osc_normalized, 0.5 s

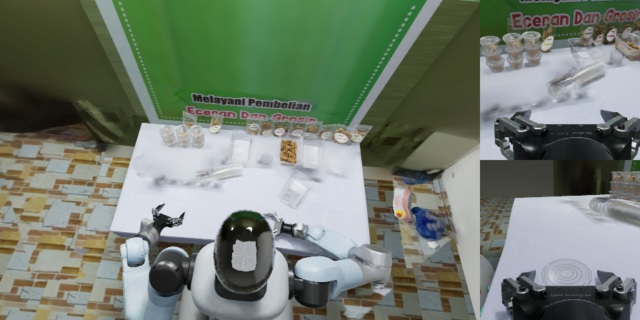R 325 -91 10, 22 91 -35, 97 -24 1, 93. L 299 318 229, 78 -25 -57, -28 -96 4, 104. Camera -90 11 1477, 47 2 -88, 8 -100 2

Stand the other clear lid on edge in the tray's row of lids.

[0.008, 0.023, -0.017, 0.000, 0.000, 0.000, -0.81, 0.000, 0.000, 0.000, 0.000, 0.000, 0.000, -1.00]
